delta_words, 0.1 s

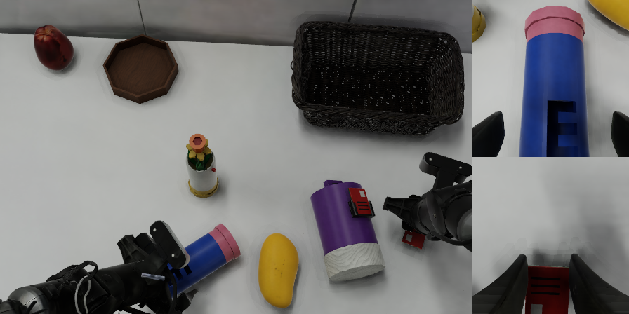R 310 920 299, 10 97 23, 94 -2 -33, 33. L -93 880 203, 45 83 34, 56 3 -83, 79. Camera 951, 0 91 41, 100 0 0

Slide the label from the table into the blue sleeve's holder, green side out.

R up 10 away 6 tipaway 1 close 8 L right 0 open 1
